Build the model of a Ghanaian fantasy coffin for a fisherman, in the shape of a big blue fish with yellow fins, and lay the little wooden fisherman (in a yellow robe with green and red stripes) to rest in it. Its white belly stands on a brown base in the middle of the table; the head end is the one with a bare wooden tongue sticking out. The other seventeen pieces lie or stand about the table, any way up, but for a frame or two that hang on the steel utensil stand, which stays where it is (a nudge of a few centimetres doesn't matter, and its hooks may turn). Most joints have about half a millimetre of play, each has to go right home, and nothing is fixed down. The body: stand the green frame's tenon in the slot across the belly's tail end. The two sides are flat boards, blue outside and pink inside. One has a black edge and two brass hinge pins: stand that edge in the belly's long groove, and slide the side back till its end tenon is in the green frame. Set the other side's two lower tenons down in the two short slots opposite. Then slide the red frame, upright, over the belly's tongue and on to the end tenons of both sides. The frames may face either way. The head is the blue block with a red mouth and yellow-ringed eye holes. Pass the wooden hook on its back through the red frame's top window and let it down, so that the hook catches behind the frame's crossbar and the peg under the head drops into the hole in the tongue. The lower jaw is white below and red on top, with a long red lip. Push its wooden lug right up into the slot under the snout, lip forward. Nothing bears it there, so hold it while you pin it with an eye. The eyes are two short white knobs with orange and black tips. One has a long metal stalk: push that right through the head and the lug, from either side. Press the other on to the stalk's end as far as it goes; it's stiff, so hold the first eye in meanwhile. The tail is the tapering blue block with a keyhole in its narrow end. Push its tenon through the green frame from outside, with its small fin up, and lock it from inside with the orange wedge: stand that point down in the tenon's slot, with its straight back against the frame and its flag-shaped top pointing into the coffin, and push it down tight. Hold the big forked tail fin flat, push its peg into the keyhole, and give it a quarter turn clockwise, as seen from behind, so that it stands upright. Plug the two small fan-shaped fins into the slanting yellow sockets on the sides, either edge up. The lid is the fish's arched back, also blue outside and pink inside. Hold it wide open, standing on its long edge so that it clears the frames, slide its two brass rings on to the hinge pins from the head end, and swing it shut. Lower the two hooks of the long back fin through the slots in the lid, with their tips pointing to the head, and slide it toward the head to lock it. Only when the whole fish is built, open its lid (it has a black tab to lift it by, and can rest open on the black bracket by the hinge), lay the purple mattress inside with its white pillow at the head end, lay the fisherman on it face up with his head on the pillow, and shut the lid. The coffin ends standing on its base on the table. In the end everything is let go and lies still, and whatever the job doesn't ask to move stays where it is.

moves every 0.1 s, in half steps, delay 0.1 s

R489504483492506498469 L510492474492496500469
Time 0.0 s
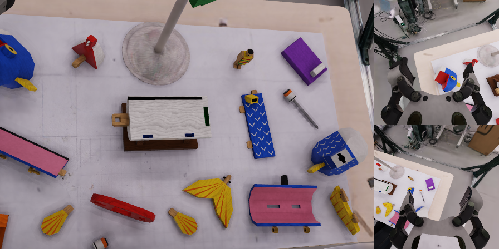C568 R656633343463555575590500544121e654618224 L461665351518558579598499479121e468622224

R477510466482512496469 L522482447485492501469
R474508470487508495480 L522480456489494502480
R469514464487506495495 L523486452490494500500
R464526451482510496500 L524488440488492499500
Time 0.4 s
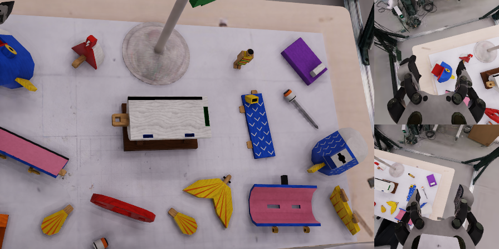C568 R653634338470563572593502537090e653619220 L464662343514565575599498483090e470623218

R455530445480510496500 L529488433487492501500
R455534445480510496500e502494453 L529490433487494501500
R457536445482510496500e508488453 L531490433487494501500
R459540444483508494500 L529492433487494501500
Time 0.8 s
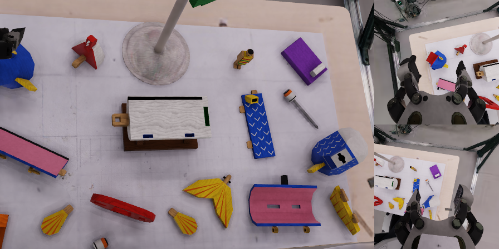C568 R645640328478572565596504528090e651620213 L469660330509572569599498489090e474624209

R459542444483508494500 L531494433488494499500
R457544445482508496500e504488464 L532498431488494499500
R456544447482508496500e514482466 L534498432487494501500
R462546449483508494500 L532500431487494501500
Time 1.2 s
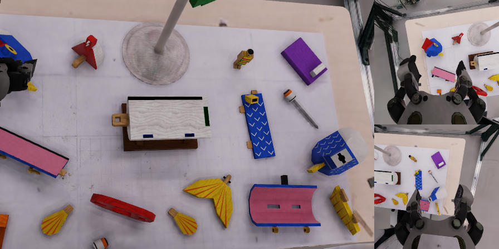C568 R638648318485580558598504520090e651619206 L475659316505578562600498495090e478624200

R460546448483508494500 L534500432488494499500
R460548448482510496500e510488484 L532502431487494501500
R463544455482510498500e520484494 L534504432487494501500
R475540464485506495500 L533508436486494499500
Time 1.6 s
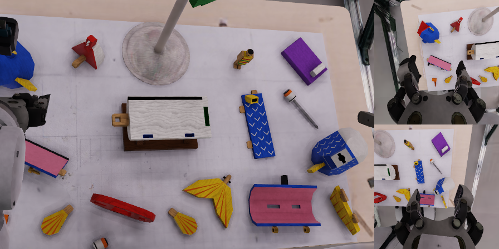C568 R631657308492587548599502511090e652617202 L481659302501584555600499500090e481623191

R479532473487504495500 L527508442488494499500e497488467
R482524480490504498500e520488511 L520504457492496500500e490488473
R490512492e528482510 L516506465491498502500
R501504496 L515508470492498500500
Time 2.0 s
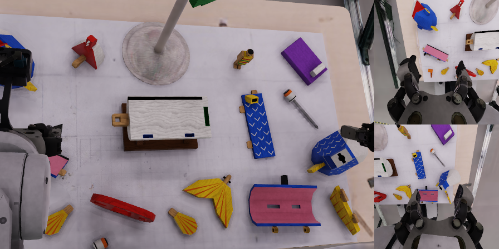C568 R627663303496591542600501507090e655615203 L485661292499588548600499504090e482621185

R501502496 L513506476494498499500
Re523482507 L509504479494496501500
Re528478510 L510504484
R502502498 L511504486496498499500e491496494
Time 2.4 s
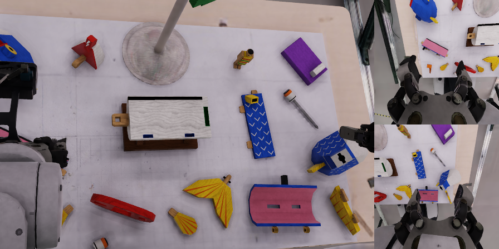C568 R627663303496591541600501507090e659613204 L487662287497590544600500507090e483620183

L507504485e487496495
L507502487496500501500
Re525480510 L507504487
Re525480510 L505502495
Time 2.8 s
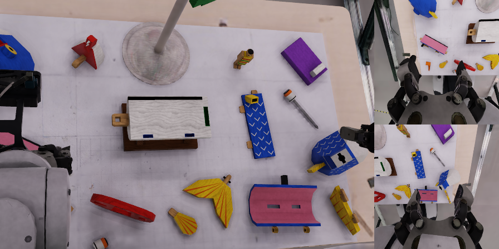C568 R627663303496591541600501507090e661611205 L488663284497591541600500508090e482619181

R505502497 L502500498
hold
hold
hold
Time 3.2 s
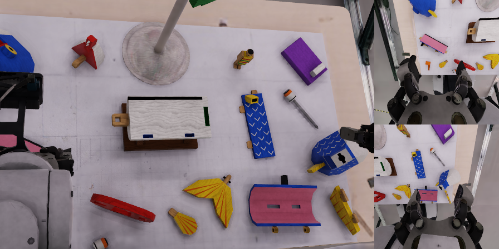C568 R627663303497591541600500507090e664608206 L489663284497591541600500508090e482619181

hold
R490496500502490500460 L508490508507506495460
R480492498502478500460 L515480516514514493460
R468486497504470501460 L517470524521520490461
R462484498506466501477 L522466529525522489480
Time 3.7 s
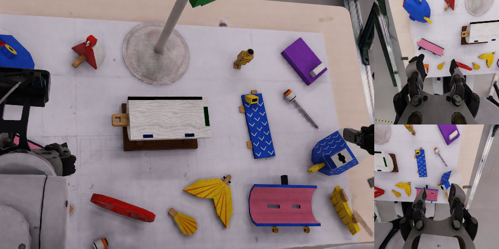C568 R624662302492591541598501518052e665607206 L492660287504588548600495500053e481618180

R456486494505464503489e526474512 L526466532525522489492
R452488494505464503500e525474516 L530466533525522489500e472492498
R450490493506464501500 L532464540525524489500e472496506
R444492492506464501500 L534466540524524491500
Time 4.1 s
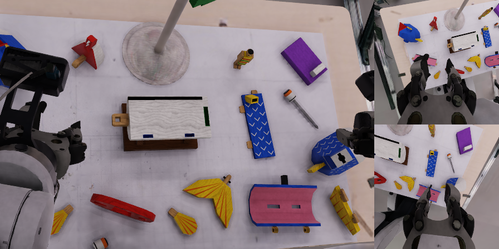C568 R615660301479589541590502543036e669603208 L499652294521576561598488482039e477617178

R440492493506464501500 L533464546525522489500
R438492494506464501500 L537466545525524489500
R437492496506464501500 L537466547525524489500
R439494497506464501500 L539466547525522489500
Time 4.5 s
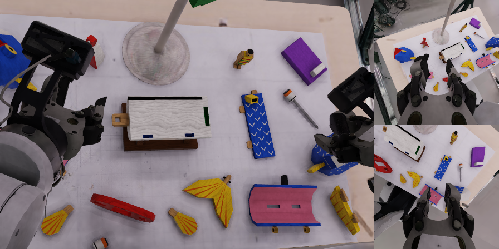C568 R602659299467587537576501565036e670603213 L507644303538562569591485462039e474618182

R439496497506464501500 L540468550525522489500
R439498497508464502500 L543470548525524487500
R439500497507464504500 L541472548525524487500
R439502497505464503500 L539474547525524489500
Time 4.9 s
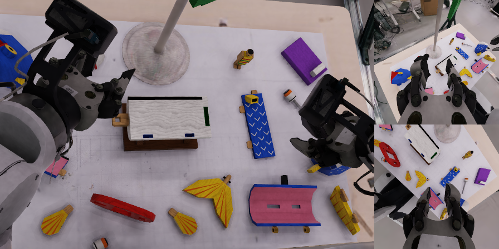C568 R589658297457585531556499583036e669605219 L516637312555544571582486444039e471620190

R441502497505464503500 L539474545525524489500
R441502499505464503500 L539476545525524489500
R445504500506466501500 L534482540523522489500
R453504500506472501500 L529486535521520490500
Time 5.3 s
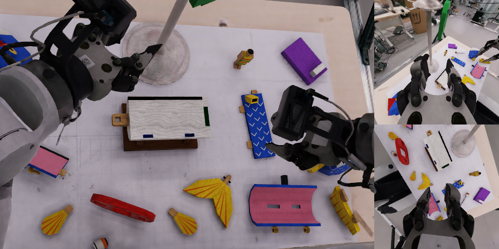C568 R578659296448583520532497595036e665609226 L524632321571525566570492429039e470622201

R467504501503480503500 L519492525514514493500e474496543
R473504500503482503500 L516494522514512493500e466490542
R477504501504482501500 L515498518513514495500
R477504501504482501500 L515500516511512496500
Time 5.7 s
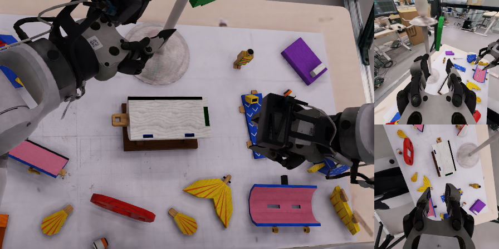C568 R571660295445582514516494599036e662612230 L529630326579513560561497421039e466622210

R481504502504486501500 L511496515509510496500
R487502501502492500500 L508498510505506497500e465484527
R487502501502490500500 L506498510507506497500e459480530
R485504501502488500500 L509502506509510498500
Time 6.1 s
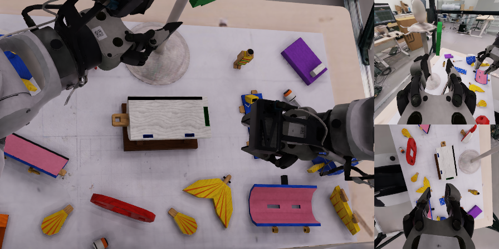C568 R568661295443582510507493599036e660613233 L531629329582506556556500417039e463621216

R485504501502486502500 L510502508509510496500
R487504501502488502500e504492521 L508500510509508498500e481486533
R493502503e506490518 L505500507504504499500e478486524
R501502504
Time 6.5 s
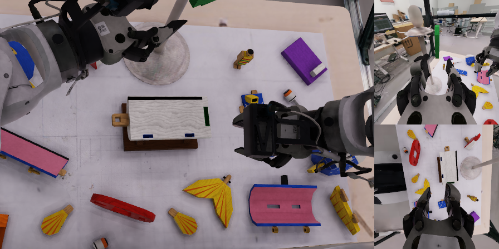C568 R565662294441581506499492600036e659613236 L533628330586501551551505414039e460619221

hold
hold
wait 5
R480478498 L487494477506500491500
R462458498502500500500 L475488454514498485500
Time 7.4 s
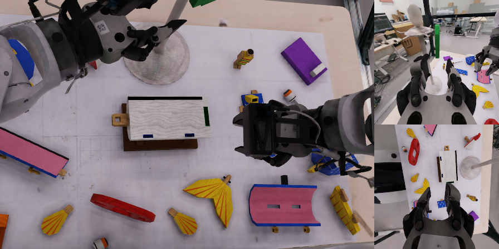C568 R565662295442581506499492600036e659613237 L532628329586499551551505414039e458618222

R464462498 L484498451516496481500
R484484499 L499500459520496476500e499502475
L523512499507498487500e507504514
Re508490510 L539524529493502503500
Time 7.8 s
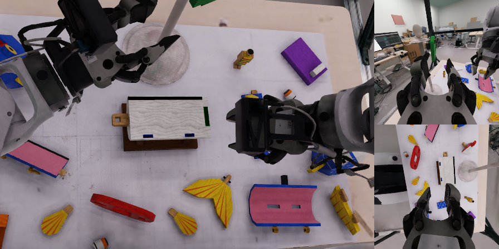C568 R561657295442581507499491600036e657614239 L530626322583481552554508416039e458618216

Re510488510 L538508541495502505500
L530506531495502503500
L521506525495504503500
L516504522495502505500
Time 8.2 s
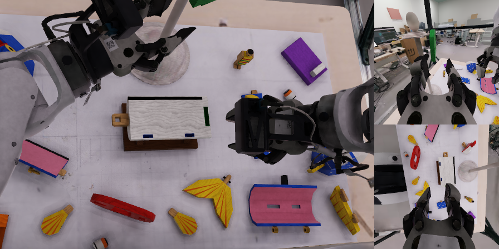C568 R561657295442581507498491600036e658612241 L537629329584486552553506415039e461619223

L514502521
L513500515498502502500e493492523
L509502514497502503500e489490524
L508504512497502505500
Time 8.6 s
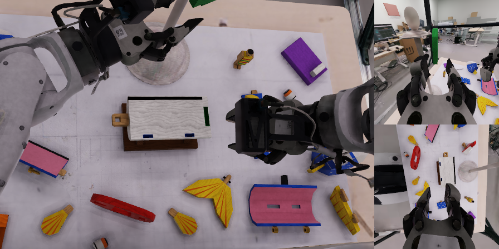C568 R560657294441581507498491600036e658612241 L539630333585489551552505415039e462619227

Re506492510 L508504512
Re506490510 L510502512498502502500
L508502508
L505500503
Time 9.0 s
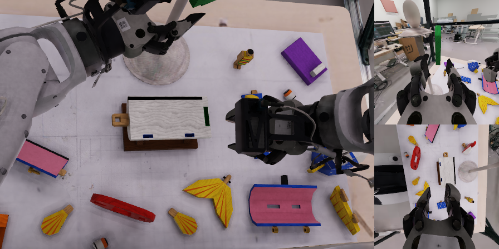C568 R560657294441581506498491600036e659611241 L540631335586491551552504414039e462618230

hold
Le493496503
Le493496503
hold
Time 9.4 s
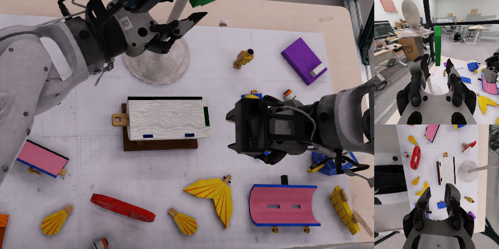C568 R560657294441581507498491600036e659611242 L541631335586491551551504414039e462618231

hold
hold
L505498503497500505500
L513498507494500509500
L517492508496502509500
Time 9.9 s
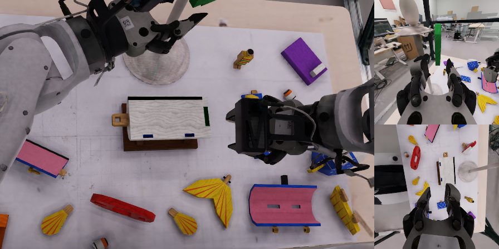C568 R560657294441581507498491600036e659611242 L542631336586495551551504414039e461617231

L516492510496502509500
L518492510495502511500
L521494509495502511500
L519492506496502509500
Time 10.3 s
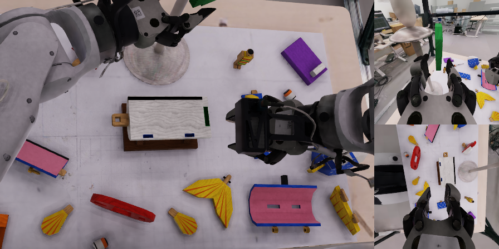C568 R560657294441581507498491600036e659611242 L544631338586503550550504414039e462617233

L517494506496502507500e494490519
L513494505497502505500e492490517
L512498503496502507500
L513498505496502507500
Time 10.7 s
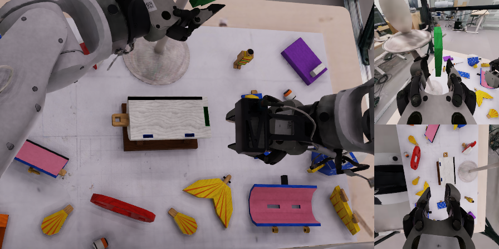C568 R560657294441581507498491600036e659611242 L547630339587510549549504413039e461615237

L513496505499502506500
L510496502500502502461
L504498501500502500461
L502500500500500500475
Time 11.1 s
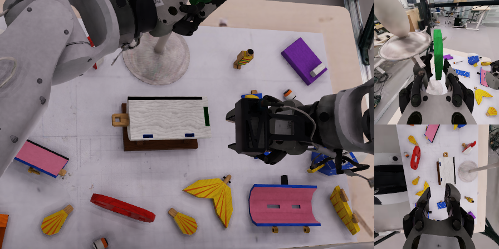C568 R560657294441581507498491600036e659611242 L549630340587514548548505412019e462615238

L502500498500500500488
L502500498500500500488
L503500497500500500488
hold
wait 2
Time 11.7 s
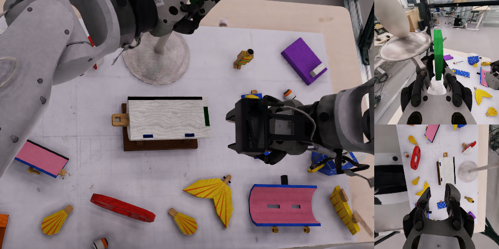C568 R560657294441581507498491600036e659611242 L549630340587513548548505412013e462615238

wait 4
L506492493
L510484484
L514486474
L514494472
L513500470
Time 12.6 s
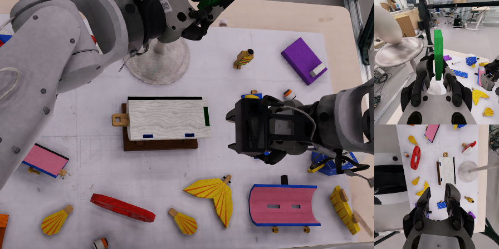C568 R560657294441581507498491600036e659611242 L552628336587513548548505412013e461615236

L513500468
L493500468
L474498468
L456498468
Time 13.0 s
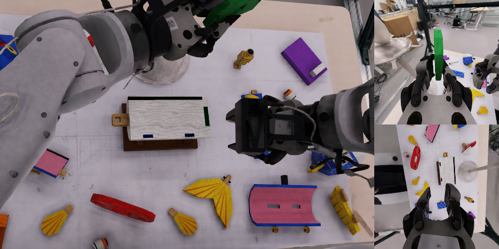C568 R560657294441581507498491600036e659611242 L553627331587513548548505412013e460616232

L451496463
L443502461
L440506458
L437506460
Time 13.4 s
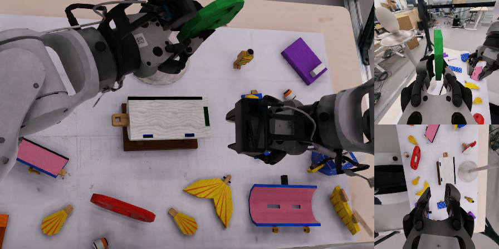C568 R560657294441581507498491600036e659611242 L542627323587513548548505412013e451613223

L437510460
L437514461
L437520461
L459514474
